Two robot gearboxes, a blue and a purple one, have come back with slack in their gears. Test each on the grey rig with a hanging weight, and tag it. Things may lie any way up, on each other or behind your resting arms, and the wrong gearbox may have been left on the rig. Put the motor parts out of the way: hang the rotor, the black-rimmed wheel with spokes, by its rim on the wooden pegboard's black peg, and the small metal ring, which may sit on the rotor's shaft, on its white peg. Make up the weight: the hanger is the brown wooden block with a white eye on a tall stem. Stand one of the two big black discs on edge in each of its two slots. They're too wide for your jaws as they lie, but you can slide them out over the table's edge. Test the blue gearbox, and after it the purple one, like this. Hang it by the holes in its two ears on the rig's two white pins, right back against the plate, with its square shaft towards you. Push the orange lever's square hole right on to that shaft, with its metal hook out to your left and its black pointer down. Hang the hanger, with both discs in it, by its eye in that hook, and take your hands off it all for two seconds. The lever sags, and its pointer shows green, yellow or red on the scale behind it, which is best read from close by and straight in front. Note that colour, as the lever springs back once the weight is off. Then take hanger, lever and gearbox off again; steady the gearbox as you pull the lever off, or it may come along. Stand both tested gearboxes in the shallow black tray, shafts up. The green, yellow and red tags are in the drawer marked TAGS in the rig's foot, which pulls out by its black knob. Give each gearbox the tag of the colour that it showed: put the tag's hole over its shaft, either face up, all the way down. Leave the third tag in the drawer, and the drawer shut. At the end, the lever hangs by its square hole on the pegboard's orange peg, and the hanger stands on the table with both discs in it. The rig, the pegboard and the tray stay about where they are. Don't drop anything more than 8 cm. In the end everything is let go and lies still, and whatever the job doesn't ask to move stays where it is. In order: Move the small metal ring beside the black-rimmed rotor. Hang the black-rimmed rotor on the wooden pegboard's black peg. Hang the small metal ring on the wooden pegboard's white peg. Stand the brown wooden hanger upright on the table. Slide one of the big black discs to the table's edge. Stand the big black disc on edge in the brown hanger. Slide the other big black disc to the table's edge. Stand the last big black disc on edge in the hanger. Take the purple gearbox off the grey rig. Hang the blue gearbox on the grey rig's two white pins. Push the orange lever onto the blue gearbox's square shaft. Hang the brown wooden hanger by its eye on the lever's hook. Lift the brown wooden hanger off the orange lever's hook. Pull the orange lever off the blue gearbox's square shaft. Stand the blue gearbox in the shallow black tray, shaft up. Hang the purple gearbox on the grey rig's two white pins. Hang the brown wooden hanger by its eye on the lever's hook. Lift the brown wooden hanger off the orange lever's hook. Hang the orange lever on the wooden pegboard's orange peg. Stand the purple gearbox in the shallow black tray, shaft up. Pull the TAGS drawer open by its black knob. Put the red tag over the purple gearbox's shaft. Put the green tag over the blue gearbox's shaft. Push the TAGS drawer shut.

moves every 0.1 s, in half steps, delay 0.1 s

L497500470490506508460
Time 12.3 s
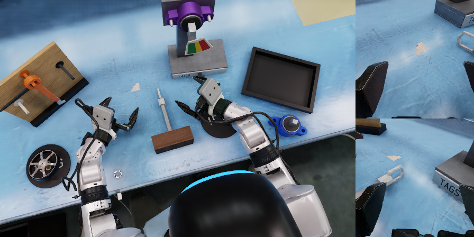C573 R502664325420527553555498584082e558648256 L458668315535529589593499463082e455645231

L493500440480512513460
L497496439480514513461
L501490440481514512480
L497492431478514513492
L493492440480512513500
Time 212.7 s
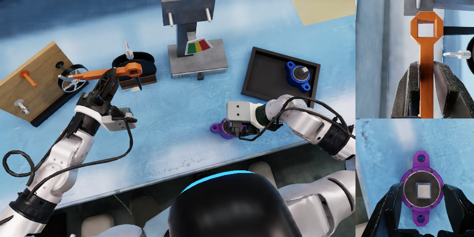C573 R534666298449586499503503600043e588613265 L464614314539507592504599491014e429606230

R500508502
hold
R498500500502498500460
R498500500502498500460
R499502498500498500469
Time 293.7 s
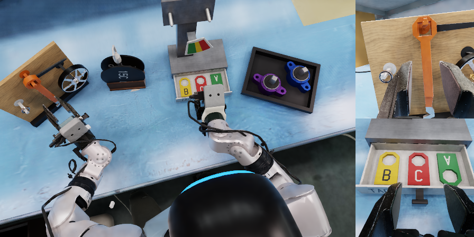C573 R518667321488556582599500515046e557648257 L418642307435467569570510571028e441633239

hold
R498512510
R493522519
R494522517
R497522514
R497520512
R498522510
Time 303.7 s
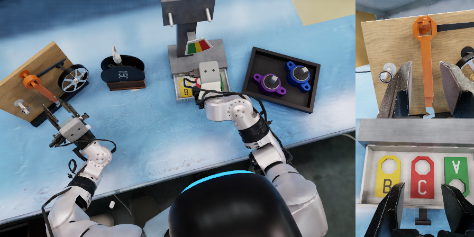C573 R516668328488577563599502516040e551643272 L418642307435467569570510571028e441633239

R501518513500502498500
R501514511
R500514508
R498514508
R500514508
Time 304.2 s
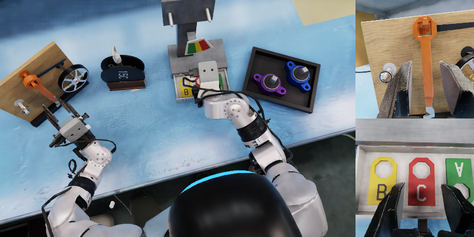C573 R516672330490577563599501515040e551642273 L418642307435467569570510571028e441633239

R500512508
R499512510
R499512510
R502508509
R503504505
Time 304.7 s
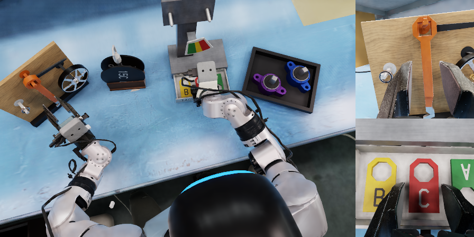C573 R516675332490577563599501515040e550642273 L418642307435467569570510571028e441633239

R504504501
R504504499
R502504499
R504504499
R504502499
R502502499
R502502499
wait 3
R500502498500500500460
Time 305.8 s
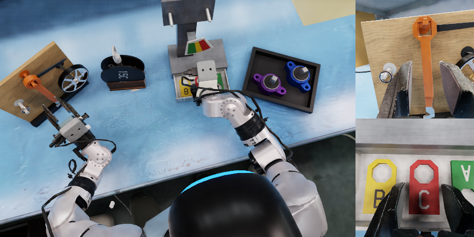C573 R516675332489577563599502515040e550642274 L418642307435467569570510571028e441633239

R500502498500500500460
R499502498500500502468
R497502497500500502468
R499502498500500502468
R500472498
R503444497
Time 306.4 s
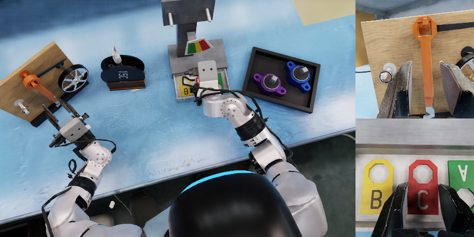C573 R516675332490577563599501514033e551642273 L418642307435467569570510571028e441633239

R526436486
R544442480503496503490
R551456478503496503490
R555462477505496503490
R560466474505496503490
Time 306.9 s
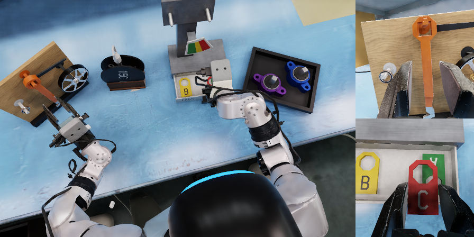C573 R525667327490578562599500515033e556642271 L418642307435467569570510571028e441633239

R565468473506496501490
R563468479505496503490
R566468484505496503490
R568468486505496503490e572466475
R567466497505496503490e571456479
